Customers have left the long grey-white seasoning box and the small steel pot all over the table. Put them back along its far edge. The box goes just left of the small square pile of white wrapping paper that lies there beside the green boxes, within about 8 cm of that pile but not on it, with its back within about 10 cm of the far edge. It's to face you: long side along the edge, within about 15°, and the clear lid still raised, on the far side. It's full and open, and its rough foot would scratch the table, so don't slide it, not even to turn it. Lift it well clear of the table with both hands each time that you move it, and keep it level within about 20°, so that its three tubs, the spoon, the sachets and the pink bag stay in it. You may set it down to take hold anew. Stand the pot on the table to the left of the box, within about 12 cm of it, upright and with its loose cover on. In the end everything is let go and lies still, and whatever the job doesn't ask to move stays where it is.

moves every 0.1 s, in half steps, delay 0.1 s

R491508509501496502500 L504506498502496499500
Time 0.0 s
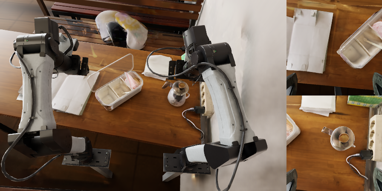C559 R543633352502589545600501494098 L434635358505590544600498492098

R485514519502492504500 L507514496504490498500
R469530537504486509500 L514526493509480496500
R455538553506480513500 L520526490518472496500
R454536556506480513500 L515514495522472496500
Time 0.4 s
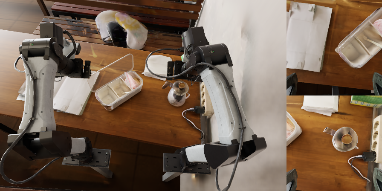C559 R541636354499589545600503497098 L436640357505591542600496496098

R448534563509476514500 L512512501525468497500
R443534566512474516500 L508516507527464496500
R444534563512474516500 L510522506524464495500
R440536565512472516479 L507522505526462494482
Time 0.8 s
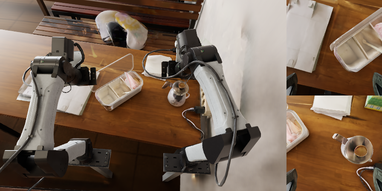C559 R535644361490589545599509506098 L440646354502588548600494507098

R438534568513472518479 L504520509528460493482
R437534566513472518489 L504520507528462493490
R435536567513470518471 L502522508527462491475
R433538568513470518471 L500520509528460493475
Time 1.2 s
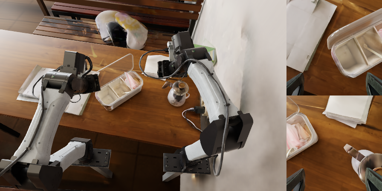C559 R528652370478587545597516517071 L443654352496584554597491521075

R434536566513470518485 L498520510528462493487
R431538565514470520482 L496522511527462491484
R430538563514470520483 L495522512527462491485
R433536559514470520491 L496522511527464491492
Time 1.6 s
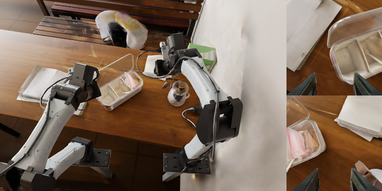C559 R520660379467583544593522529037 L444661350491580559593486533045

R431538560516470519500 L496522511527464491500
R431540558517470521500 L495524512527462491500
R431538556516470519500 L493522512527462491500
R434538548514472520500 L490524516526464490500
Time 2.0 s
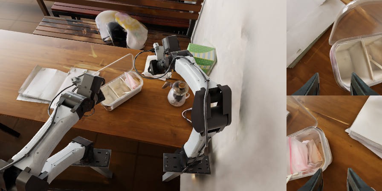C559 R511669388454578542586529541033 L446670350484576563587481545041

R440532541516474519500 L488520517526466490500
R444522536515476517500 L489514519526468490500
R450518529514478515500 L493506517525474492500
R458514523511482513500 L493500517522478494500
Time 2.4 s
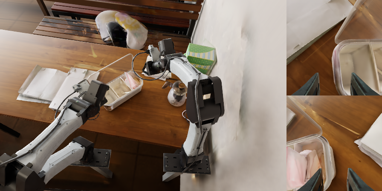C559 R506675393446574541581532549033 L445676350480573565581475554041

R464510518510486511500 L493502517518482496500
R468508511509488509500 L493502517514486497500
R470508508508490507500 L494506514511488499500
R473514504505492506500 L495504512509490500500
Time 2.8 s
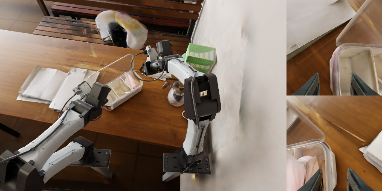C559 R503677396442571541578533554033 L445678352477570567576470557041

R477520502503492505500 L495504512509492500500
R477522502503492505500 L495506512509492500500
R479520502502492504500 L494504510507494501500
R482514500502494504500 L495498509507494501500
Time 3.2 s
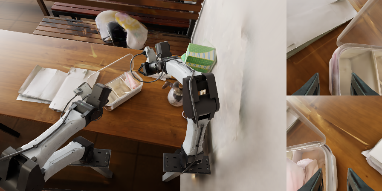C559 R501679396441569541577533555033 L445680352477570568575468558041

R484508499502494504500 L495492507508494503500
R486506498502494504500 L494492505506494504500
R488506497500494504500 L493494504506496504500
R488506497500494504500 L491494504505496502500
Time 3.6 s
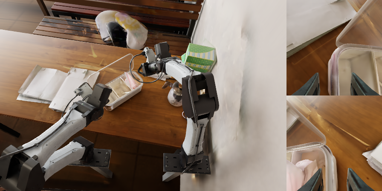C559 R500680397440569541576533556033 L445681353476569568574468558041

R489506496 L493494504504496503500
R492506497 L495494503
R495502498 L498496501
L498496501
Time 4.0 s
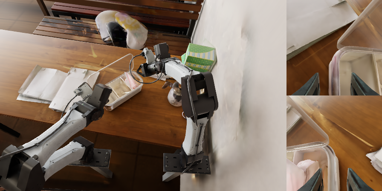C559 R499681396438568539574534558033 L445680353474568569574468559041

hold
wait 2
R493504499 L504506503
R485506501500496500500 L506516504
R480518501 L506526508
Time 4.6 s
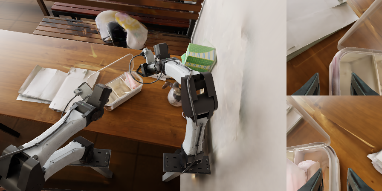C559 R498681396438568539574534558033 L445680354474567569574467559041

R483528502 L505538511
R487528504 L504538513
R488524503 L504534513
R491520504 L506524513
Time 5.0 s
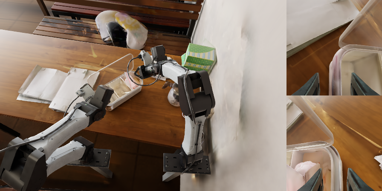C559 R495685396437568537572535560033 L445685355474568569574468560041

R494516505 L503520512
R494514505 L503520512
R496516506 L503522510
R498514505 L500520504
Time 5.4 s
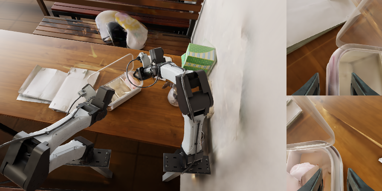C559 R494688396436567537572534561033 L446688357474567570574467559041

R498514505 L498518505
R500514504499506498500 L498518505
R500510504499506498500 L497518504
R502508504499506498500 L497516499
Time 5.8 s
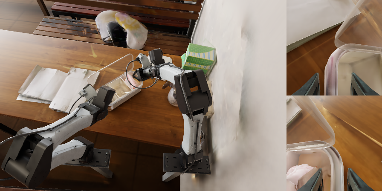C559 R493690396436567537571535561033 L447689358474567570573466559041

R504504505499506498500 L496512497
R506504504499506498500 L496510497
R506504504498506496500 L496512495
R506504504498506496500 L497512495
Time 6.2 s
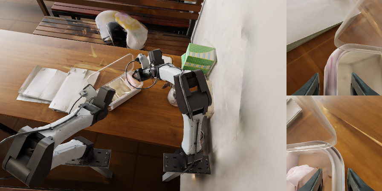C559 R492690396436567537571534561033 L447689358474566570573466559041

R506504504 L498510496
R504502503 L501508497
L502504499
L502504499
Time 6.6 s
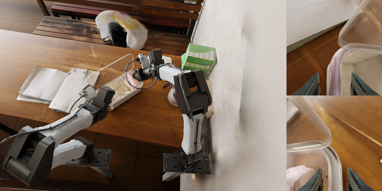C559 R493691396437568538573534559033 L446691358474567569574467559041

hold
hold
hold
hold
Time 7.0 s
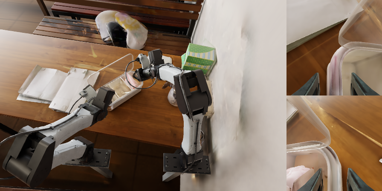C559 R493691396438568539573534559033 L446691358474568569574468559041

hold
R499500498500500500467 L500500500502500499460
R500498500500500500467 L500500500502500499460
R500500500500500500488 L500498500500500500482
R500498500500500500490 L503498501500502500489
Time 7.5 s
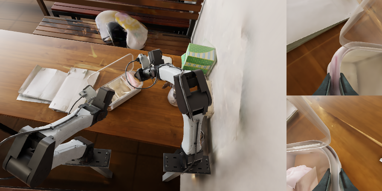C559 R493691396438568538573534559011 L446691358474567569574467559011

R500498500500500500489 L503498501500502500489
R500498500501500502489 L502498499500502500489
L502498499
hold
R500494500 L503494501
R500488500 L502488499
R500470500 L502470499
R500454500 L503454501
R502428504 L501428506
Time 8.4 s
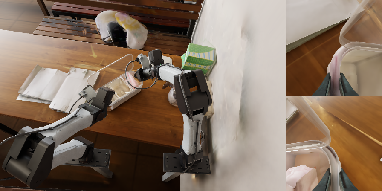C559 R493691396438569538573534559011 L446691357474568569574468560011

R504402509503502501490 L503408514504504500490
R508394525507510501490 L500404545506512499490
R515398535510518502490 L495412572509520500490
R518416538509522500490 L498428579509524500490
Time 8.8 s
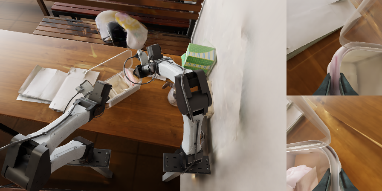C559 R492684397438570536574536557011 L444682358475570567574470560011

R520434541509526500490 L499446589510528497490
R522438549512528501490 L500454600513530498490
R520442555512530503490 L499456612513532498490
R516444561514530502490 L499456616515532499490
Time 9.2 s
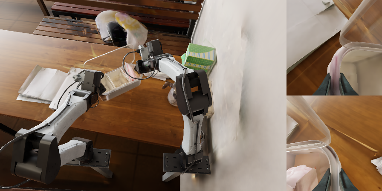C559 R494681401445572542581535546011 L442679369485572567581470551011

R513448563515528504490 L498456619515532499490
R511452564515528504490 L495458618517532498490
R511456564515528504490 L497460617515532499490
R509454564515528504490 L498458619517532498490
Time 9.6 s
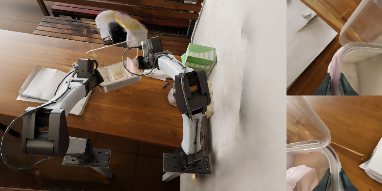C559 R497680408454573550589534531011 L440679385497573568588469537011

R508454567518528505490 L496458620517530498490
R507454565517528503490 L498456619516530497490
R506454564517530503490 L500458618516532497490
R504454563517528503490 L499458616516530497490
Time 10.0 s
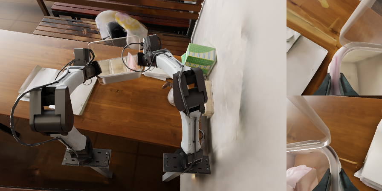C559 R499679414461573556592534519011 L439679399506573568592469525011

R504458558516528501490 L500460614513530496490
R503462556514528502490 L501464611513530496490
R502464555513528500490 L502466608511530495490
R501468553513528498490 L504472605510530493490
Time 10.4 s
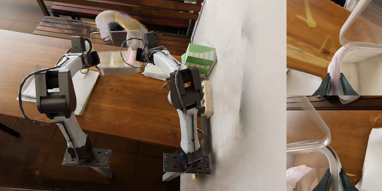C559 R499678422472572564594533504011 L438678417518571568595469508011

R500474551513528498490 L504476605508530494490
R500478547511528499490 L507480597508528494490
R501478535510520497490 L506480568505520493490
R499482530510516497490 L507488555505518493490
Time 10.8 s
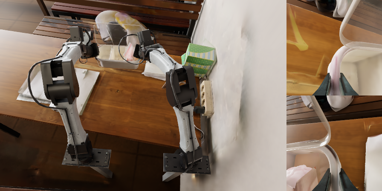C559 R499679427480571567594533493011 L438679430526571566595469496011

R497486526510514497490 L508490547505516493490
R499486530512514497490 L508490554507516492490
R501488529512512497490 L510492548507514492490
R501484524512510497490 L510488539506512490490
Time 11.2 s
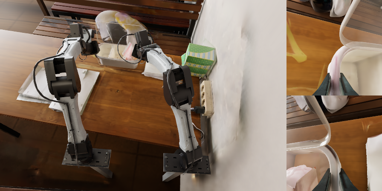C559 R498681429485572568593533486011 L437681436531571563594469489011

R501480524512508497490 L508484534506510490490
R500474522512506497490 L507476528507506492490
R500476522512504497490 L508480525507506492490
R501480520512502497490 L511484522506504490490
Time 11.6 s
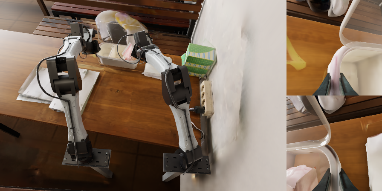C559 R498683430487572568593533483011 L437683439533571562594469486011

R502486519512504497490 L511490522506506490490
R502490519512504497490 L511494522506506490490
R502484519512504497490 L511488522509504491490
R502480519514502497490 L510482520509504491490
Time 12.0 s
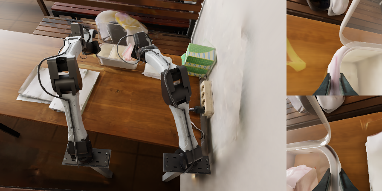C559 R498685430488573568593532482011 L438685440534572561594468486011

R501476520514502497490 L510476520509504491490
R502474521514502497490 L510476520509504491490
R502474519514502497490 L510476520509504491490
R502474519514502497490 L510476520509504491490
R502476519513502498490 L508476516509502491490
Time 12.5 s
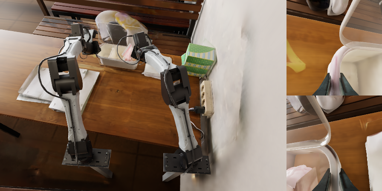C559 R498685431489572569593532481011 L438685441535571561593468484011

R501480515511500499490 L507482510505502493490
R501484511508500498490 L507486505504502494490
R501488506 L507490501501502493490
R502494504 L508496498
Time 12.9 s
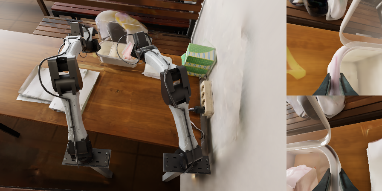C559 R498683433489569572593533483011 L438683443536568564593468482011

R503496501 L509500496
L509500496
L507500496
L507500496
L507500496
L507500496
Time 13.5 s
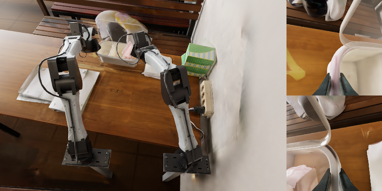C559 R498683433490568572593532483011 L438683443536568564593467482011

L507498496
L505498497
R502504499 L505508497
R501512497 L504518498
R501522497 L504528498
R501532497 L504536498
R501528497 L503536496
R501528497 L503536496
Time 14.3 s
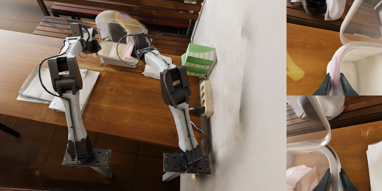C559 R498684433490568573593532483011 L438685443537568563592466482011

R499528498 L501534497
R497530499 L501534497
R498532496 L501536497
R499534498 L499538498
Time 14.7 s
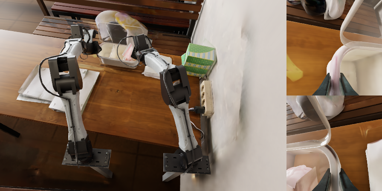C559 R499686433491568573593531483011 L438687443538567563592465482011

R496534497 L498536496
R496532497 L496536497
R495530498 L496532497
R495526498495498504490 L496528497
